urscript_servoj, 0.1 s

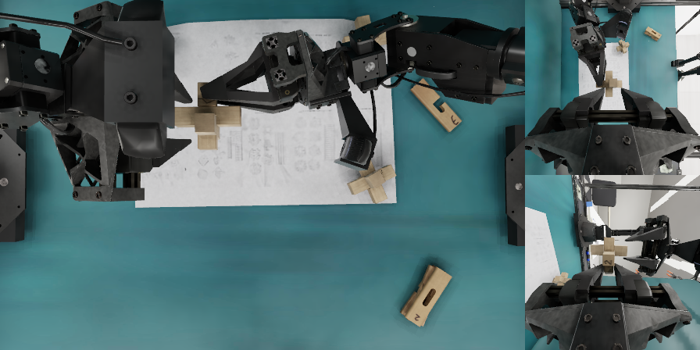R joints -26 13 27 -54 -53 -53, 93 57 238, -27 96 -4, -2 4 100, 19. L joints 12 -16 17 -8 56 14, 59 86 287, 1 -56 -83, -100 -1 0, 35. Camera -4 6 698, 2 0 -100, 1 -100 0
servoj([-0.4462, 0.2355, 0.4782, -0.9369, -0.9269, -0.9219]) # right
rq_move(181) # right
servoj([0.2097, -0.2820, 0.2959, -0.1363, 0.9837, 0.2470]) # left
rq_move(115) # left

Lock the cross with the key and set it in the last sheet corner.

servoj([-0.4462, 0.2348, 0.4782, -0.9369, -0.9253, -0.9219]) # right
rq_move(255) # right
servoj([0.2151, -0.2825, 0.2970, -0.1554, 0.9672, 0.2669]) # left
rq_move(110) # left
